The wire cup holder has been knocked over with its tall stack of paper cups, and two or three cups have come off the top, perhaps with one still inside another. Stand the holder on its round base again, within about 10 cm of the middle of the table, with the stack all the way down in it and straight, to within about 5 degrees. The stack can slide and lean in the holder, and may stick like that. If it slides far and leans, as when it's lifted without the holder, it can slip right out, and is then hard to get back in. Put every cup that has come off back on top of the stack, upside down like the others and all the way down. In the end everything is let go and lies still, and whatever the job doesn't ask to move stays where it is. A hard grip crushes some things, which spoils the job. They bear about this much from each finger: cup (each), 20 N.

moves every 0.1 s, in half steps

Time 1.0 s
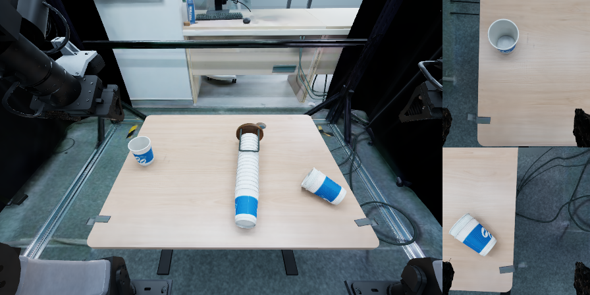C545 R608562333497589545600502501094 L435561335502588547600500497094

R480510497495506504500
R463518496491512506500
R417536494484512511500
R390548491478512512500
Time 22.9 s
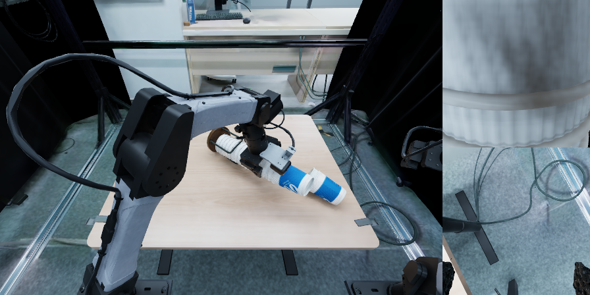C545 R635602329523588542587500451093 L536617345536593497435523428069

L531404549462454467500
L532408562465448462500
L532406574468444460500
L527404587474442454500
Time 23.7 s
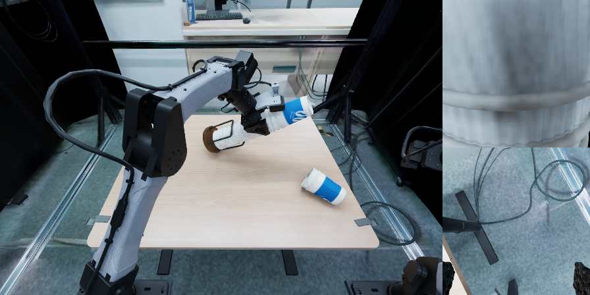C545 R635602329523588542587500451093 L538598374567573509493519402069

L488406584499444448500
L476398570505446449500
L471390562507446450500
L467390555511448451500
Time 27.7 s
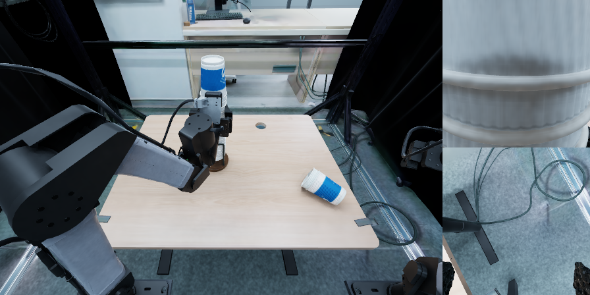C545 R635602329523588542587500451093 L495579374511491599599500489069

L503504502
L502504504
L503504502
L503504502
L503504502
L503504502
L503506502
L503506502
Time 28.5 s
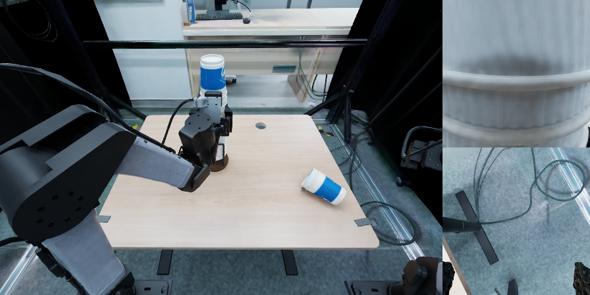C545 R635602329523588542587500451093 L495578374511490599599499489069

L502508501
L502508501
L500514500
L500520500502500501500
L500530500
L500540500
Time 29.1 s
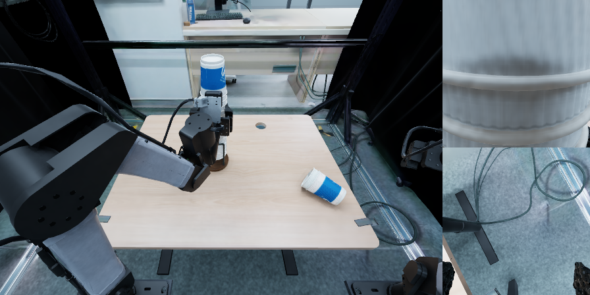C545 R635602329523588542587500451093 L496578375511489599599498489069

L500554500499500502500
L500564500494500506500
L499562497493500507500
L498558496491500506500
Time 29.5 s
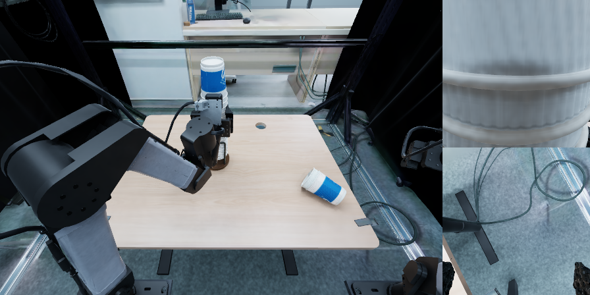C545 R635602329523588542587500451093 L496580375511487599599497489069

L498554496491500506500
L496552495491500506500
L496552495491500506500
L496550495491500506500
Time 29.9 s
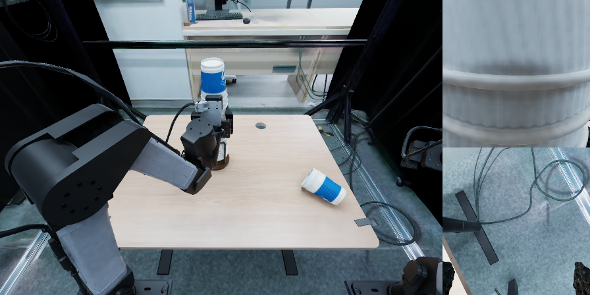C545 R635602329523588542587500451093 L496581375511487599599497489069

L496546495491500506500
L498538496493500507500
L498526499494500506500
L500512500
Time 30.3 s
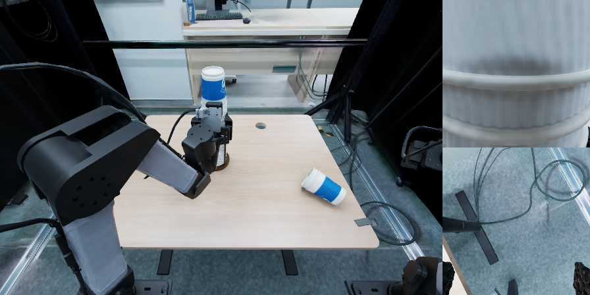C545 R635602329523588542587500451093 L496586374511491599599499489069

hold
hold
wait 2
L500502500499500502525
L500502500499500502525
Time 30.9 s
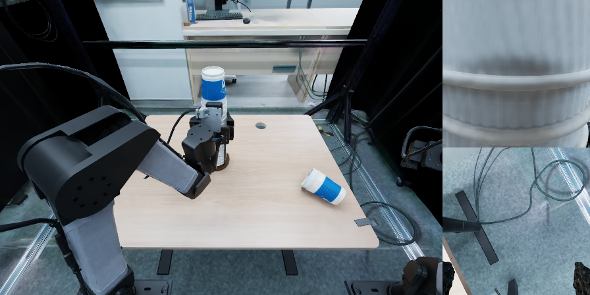C545 R635602329523588542587500451093 L496586374511491599599499489086

L500502500499500502515
hold
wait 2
L488506481496494507500
L477510460492486514500
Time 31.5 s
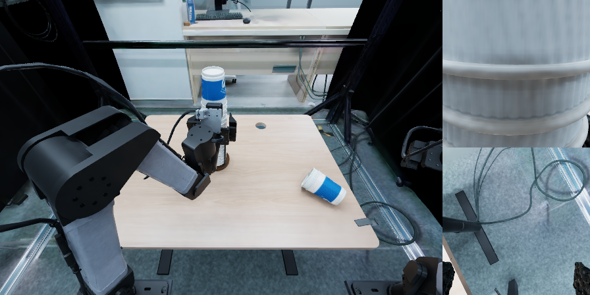C545 R635602329523588542587500451093 L495588373511493599599501489093

L476522417483482543500
L476520387477480568500
L499524380476494593500
L517536388473506610500
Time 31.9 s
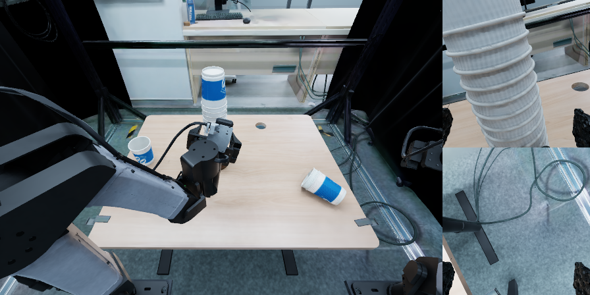C545 R635602329523588542587500451093 L498589355513504599595529487093

L540558416471522623500
L553572436468532628500
L569578456468544628500
L588560467469556619500
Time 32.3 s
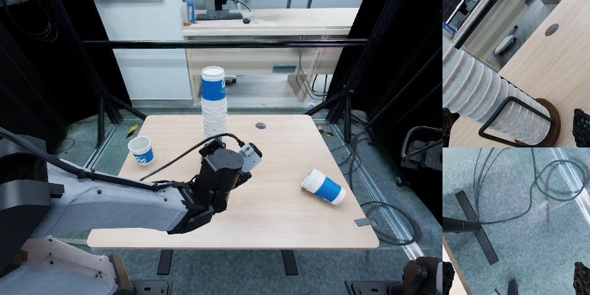C545 R635602329523588542587500451093 L508598344522528594559573465093

L607550472467568604500
L613562469462574601500
L614574467455578592500
L613572461453580584500
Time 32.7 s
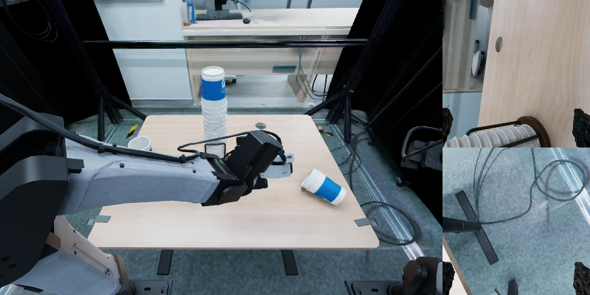C545 R635602329523588542587500451093 L528603343534554577506580440093

L606564462451576568500
L599558457451572557500
L588554456450566547500
L579550455450562540500
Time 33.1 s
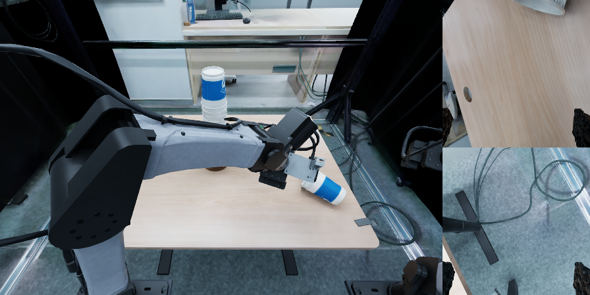C545 R635602329523588542587500451093 L547608341541576550466564431093

L572544460454556533500
L564538464455550527500
L551532470464538520500
L542528477470530514500
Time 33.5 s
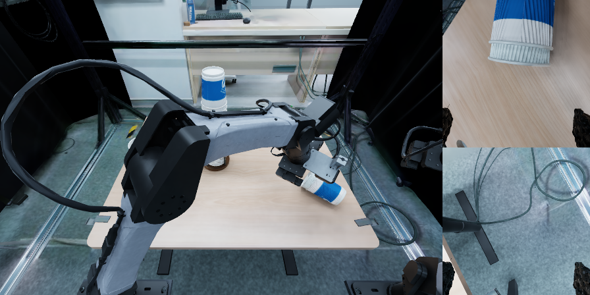C545 R635602329523588542587500451093 L561610339543586528446549432093

L524526480477520511500
L518522485480514509500
L503520488486510508500
L496516491489506507500
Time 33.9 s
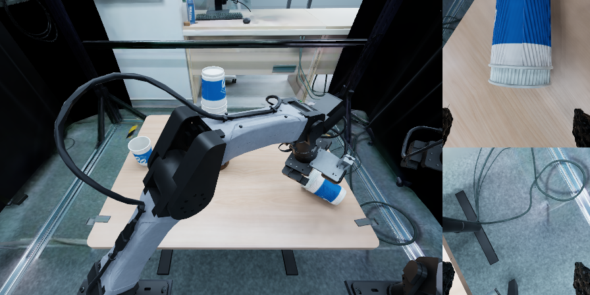C545 R635602329523588542587500451093 L565611338544588519440545433093

L491516492491502506500
L491514495493500507500
L495512497494500506500
L494512499494500506500
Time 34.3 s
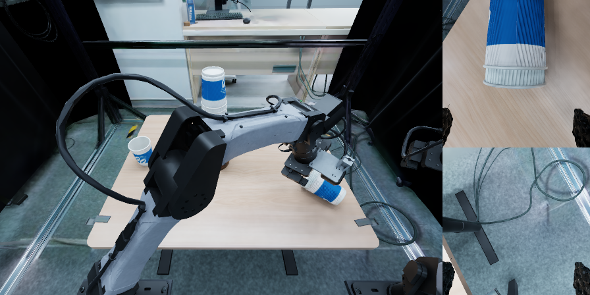C545 R635602329523588542587500451093 L565612337543589518439543433093

L494512499495500504500
L494510499
L496506500
L498504503
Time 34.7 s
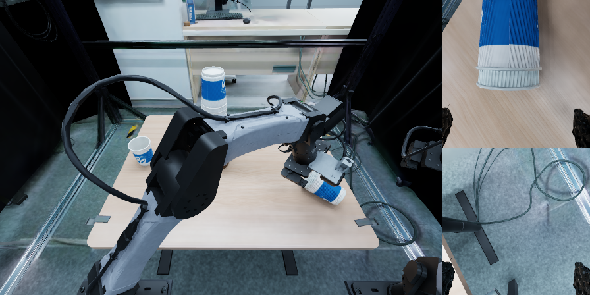C545 R635602329523588542587500451093 L564613336541590516438540433093

L500502504
L500500504
hold
L502496501
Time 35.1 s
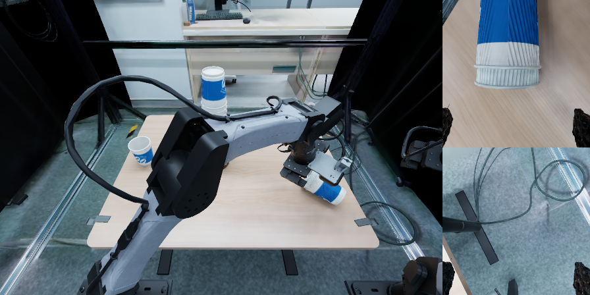C545 R635602329523588542587500451093 L564614337541590516438540432093

hold
L503496499
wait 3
L514508504
L527520510
L541544513
L547570512500500500500
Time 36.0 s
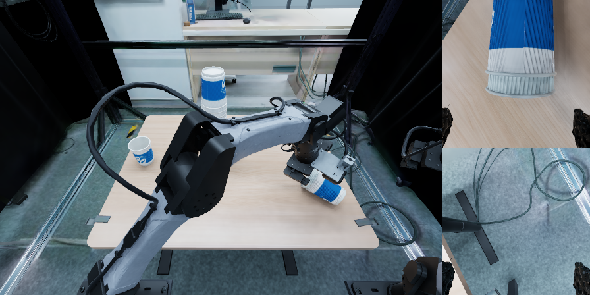C545 R635602329523588542587500451093 L568616339542589517439541433093

L542580507
L540574508
L538548507502500497500
L535528505503500495500
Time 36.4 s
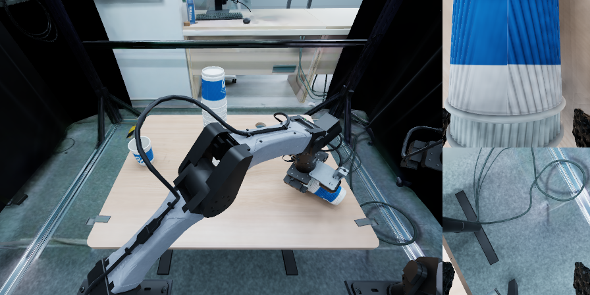C545 R635602329523588542587500451093 L571629341539591515437538432093

L529508502504500493500
L522502499503500495500
L518502497
L517502496
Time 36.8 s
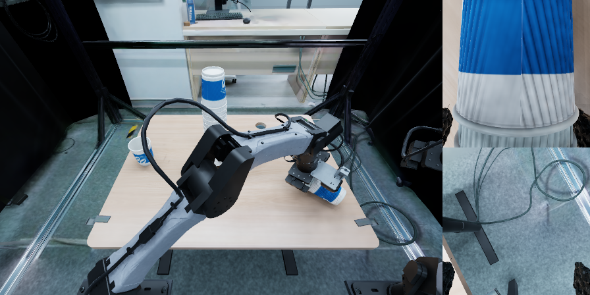C545 R635602329523588542587500451093 L572629342540590515438539432093

L515506495
L515506495
L512506496
L508502498
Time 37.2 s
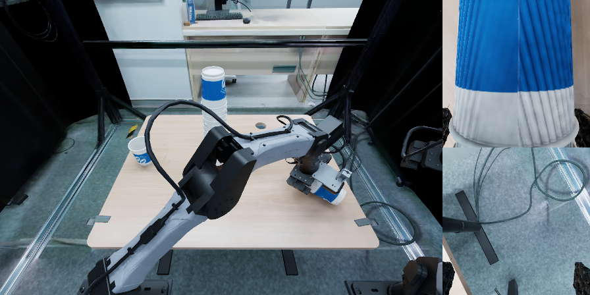C545 R635602329523588542587500451093 L573630340541590515437539433093

L503498502
L500500504
L498500503
L496500502
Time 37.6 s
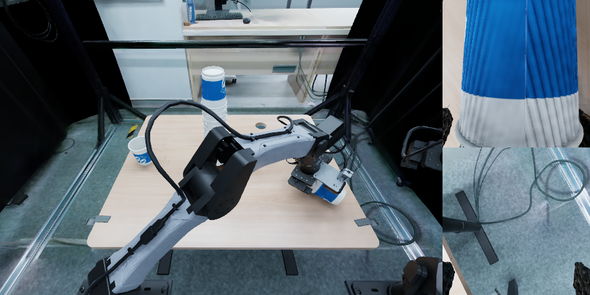C545 R635602329523588542587500451093 L574629341542590515438540433093

L496502502
L496502502
hold
L500504500502498501495
L500506500502498501495
L499506502502500501494
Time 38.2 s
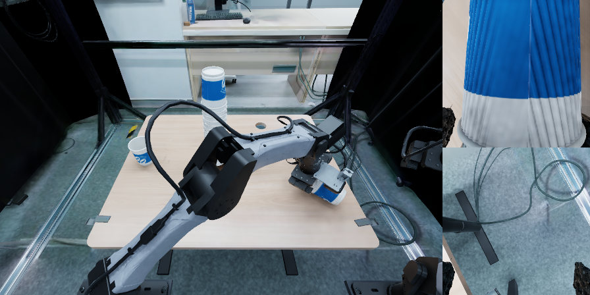C545 R635602329523588542587500451093 L574629341542589516439541432088

L500508500499500502494
L498508499499500502494
L498508499499500502494
L498504499499500502494
